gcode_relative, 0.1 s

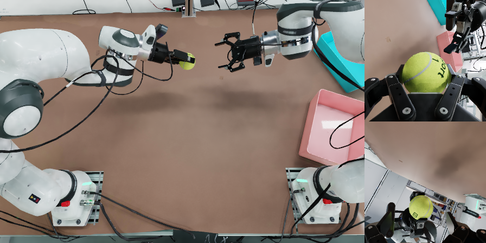R 497 -104 255, 0 94 -35, -91 -14 -40, 88. L 483 7 241, -2 -89 -45, -41 -41 82, 69. Camera -49 28 1024, 33 2 -95, -1 -100 -2

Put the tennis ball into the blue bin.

T1 G91 G1 X0.1 Y2.1 Z-0.7
T2 G91 G1 X2.7 Y-8.6 Z0.2 A-1.1 B-0.1 C0.1 S29.0
